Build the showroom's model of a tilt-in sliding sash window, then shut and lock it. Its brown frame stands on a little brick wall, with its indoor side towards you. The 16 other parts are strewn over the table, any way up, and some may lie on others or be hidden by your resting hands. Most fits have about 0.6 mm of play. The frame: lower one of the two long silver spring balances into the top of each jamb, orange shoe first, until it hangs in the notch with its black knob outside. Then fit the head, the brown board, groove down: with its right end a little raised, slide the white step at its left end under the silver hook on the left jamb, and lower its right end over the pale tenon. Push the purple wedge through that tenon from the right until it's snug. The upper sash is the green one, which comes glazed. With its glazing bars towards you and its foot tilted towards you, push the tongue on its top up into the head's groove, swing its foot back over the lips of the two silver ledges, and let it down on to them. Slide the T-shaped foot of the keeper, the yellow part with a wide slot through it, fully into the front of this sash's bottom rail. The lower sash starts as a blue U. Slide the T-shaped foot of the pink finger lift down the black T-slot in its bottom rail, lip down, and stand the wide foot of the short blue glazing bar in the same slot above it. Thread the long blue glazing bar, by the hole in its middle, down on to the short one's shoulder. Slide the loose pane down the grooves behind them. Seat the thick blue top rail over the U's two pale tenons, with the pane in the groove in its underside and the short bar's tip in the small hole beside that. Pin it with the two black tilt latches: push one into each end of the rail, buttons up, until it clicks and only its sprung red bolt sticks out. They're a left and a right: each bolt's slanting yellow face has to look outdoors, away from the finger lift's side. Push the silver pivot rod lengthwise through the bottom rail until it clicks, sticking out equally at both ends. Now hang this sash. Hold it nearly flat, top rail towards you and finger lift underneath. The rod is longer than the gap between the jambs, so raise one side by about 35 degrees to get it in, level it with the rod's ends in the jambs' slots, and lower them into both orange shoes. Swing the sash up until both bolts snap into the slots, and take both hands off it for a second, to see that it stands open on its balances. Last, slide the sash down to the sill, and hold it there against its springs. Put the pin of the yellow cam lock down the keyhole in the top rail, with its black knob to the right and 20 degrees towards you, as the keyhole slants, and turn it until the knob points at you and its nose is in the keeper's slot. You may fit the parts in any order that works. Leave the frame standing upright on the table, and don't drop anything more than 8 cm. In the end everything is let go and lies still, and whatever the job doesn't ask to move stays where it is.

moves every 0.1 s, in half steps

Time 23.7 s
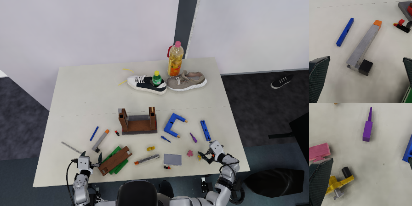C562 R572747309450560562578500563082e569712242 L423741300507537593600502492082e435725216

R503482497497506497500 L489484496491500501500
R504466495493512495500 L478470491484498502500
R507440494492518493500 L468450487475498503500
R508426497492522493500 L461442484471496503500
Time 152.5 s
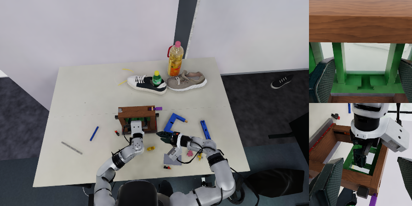C562 R508702309411536528465407509059e568679258 L482716342494514599600501506065e448716271

L500500504521500502490
L500500504521500502490
L500500504521500502490
L501500503514500502490
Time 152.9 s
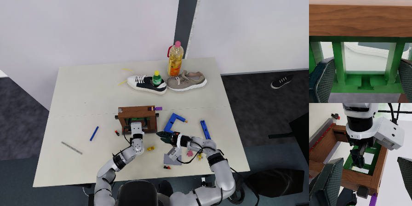C562 R508702309411536528465407509059e568679258 L482716344494502600600501506065e449718270

L500500500508500501490
L501502498
L501504498
L501508498
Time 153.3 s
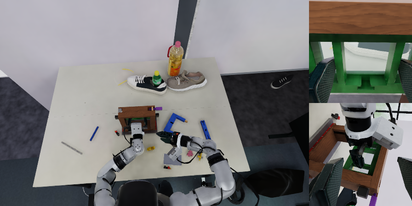C562 R508702309411536528465407509059e568679258 L482716344494500600600500506065e449718269

L501508498
L501510498
L501512498
L501512498
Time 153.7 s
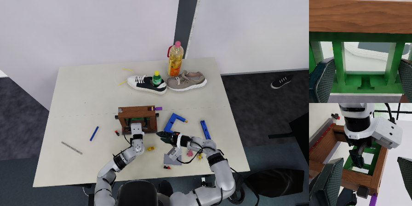C562 R508702309411536528465407509059e568679258 L482716344494499600600500506065e449718269

L501512498
L501512496
L501512496
L501512498
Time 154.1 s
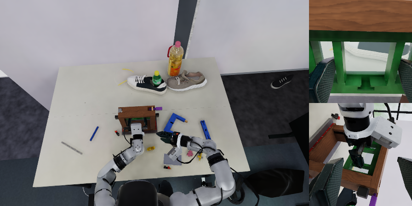C562 R508702309411536528465407509059e568678258 L482716344495499600600500505065e449719269

L501510498
L501506498
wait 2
L500500500
hold
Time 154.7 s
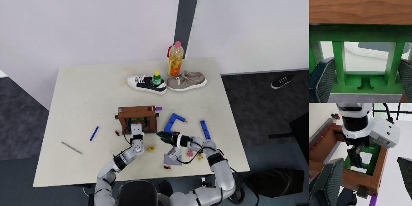C562 R508702309411536528465407509059e568678258 L482717344495499600600501505065e449719269

L499500502500500500517
L500500500500500500517
L499498502500500500514
hold
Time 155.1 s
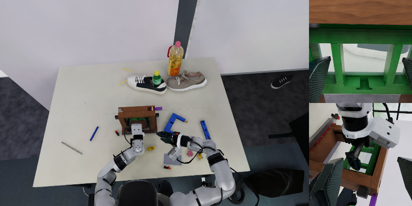C562 R508702309411536528465407509059e568678258 L483717344495499600600500505080e449719269

hold
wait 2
L500500485
L499502470
L503502456
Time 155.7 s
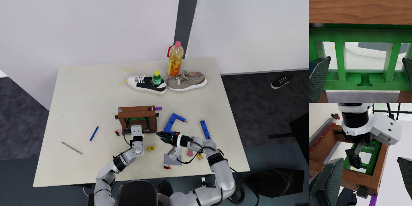C562 R508702309411536528465407509059e568679258 L482717341495499600600500505080e448719268

L505504450
R509504504493508508500 L508508460494508504460
R517506505488514514500 L509514471490518509460
R523506507482520523500 L512524477481526514475
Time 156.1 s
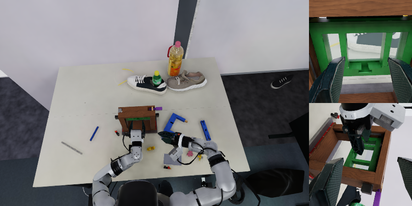C562 R509703310411534530469406513059e569679257 L482716335498500600600503502048e444720266

R525508508479522526500 L517532474476532516494
R528508511477524530500 L520534471474536517500
R530508512477526530500 L518534471474536517500
R530508512477526530500 L518532471474536516500
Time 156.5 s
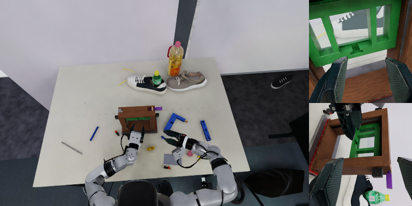C562 R515704312412523541489406531059e570679254 L485722331519516597596515478042e436716265

R530510510478526528500 L518530471474536516500
R530510510478526528500 L518530471474534516500
R530510510478526528500 L516530470474534517500
R530510510477528530500 L516532470474534517500
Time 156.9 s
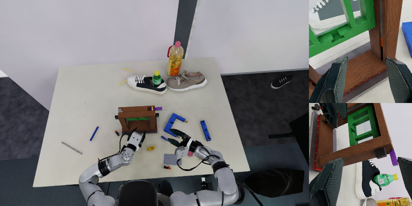C562 R521706314416515552511410543059e571680252 L487726326537532587587520456042e432711265

R532512511477528530500 L514534471474534517500e487480501
R532512511477526530500 L512534470474534517500e490482503
R534512512478526528500 L509530471475534518500
R533512509478526528500 L506526474475532518500
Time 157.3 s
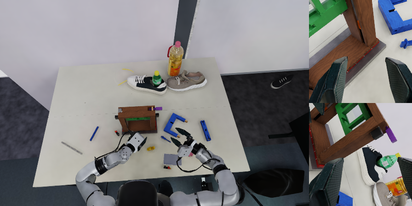C562 R527708316424509564533420551059e571680251 L490731321550548572573522435042e430707266

R533512509477526530500 L506530474475530518500
R533514509475526529500 L505536472473530519500
R535514510475526529500 L504534474473532519500
R534514507475526529500 L502534473475532520500
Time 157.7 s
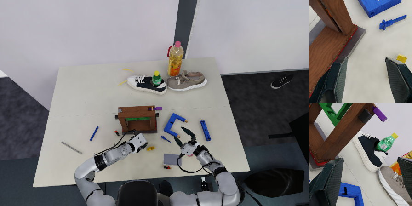C562 R533710318434506574554435553059e571680250 L492735315557563552554519418042e430701269

R534516507476526527500 L501532477477530519500
R534518507476526527500 L501532477477530519500
R534520507476526527500 L503530477477530521500
R535520505474526526500 L501532477477530521500
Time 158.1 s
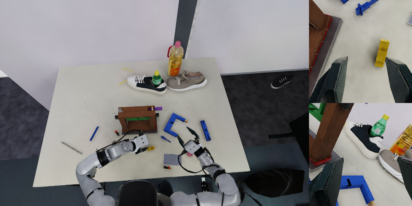C562 R538711320445506583572452551059e572680249 L494740310558576531534512407042e433697273

R535520505474526526500 L499532476477530521500
R535520505474526528500 L497528480478526517500
R533522505476526527500 L500524485481522514500
R523516503482518519500 L499514493488512508500
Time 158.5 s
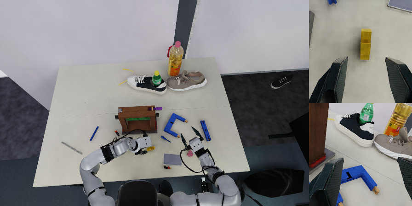C562 R544713322457509590585471543059e572680248 L494744306553584511516503401042e437695276

R519516501485514516500 L496508500496504505500
R519516501486512514500 L496500505
R519514501486514514500 L500498506
R513514499487510510500 L500496506
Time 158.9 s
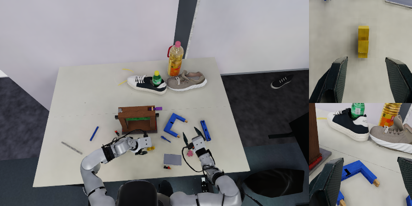C562 R547715323464512593591482537059e572679248 L494745306552585509515502401042e438694277

R512514498487510510500 L500496504
R513512499487510510500 L500496504
R515510500487512512500 L500498504
R509508499492506510500
